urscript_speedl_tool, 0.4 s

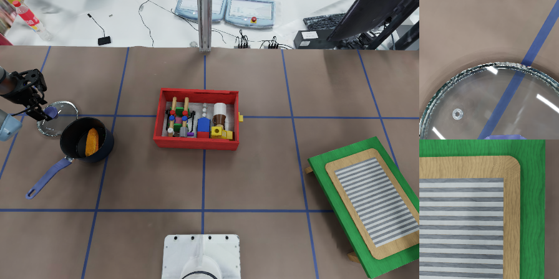R 654 536 80, -8 100 -3, 95 8 31, 43. L -656 719 397, 0 100 0, 50 0 -87, 82. Camera 788, 1 93 36, 100 -1 0

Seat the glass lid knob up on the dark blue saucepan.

speedl(in_tool([0.000, 0.000, 0.000, 0.00, 0.00, 0.00]), a=5) # right
rq_move(128) # right
speedl(in_tool([0.001, -0.001, 0.015, 0.00, 0.00, 0.00]), a=5) # left
rq_move(17) # left
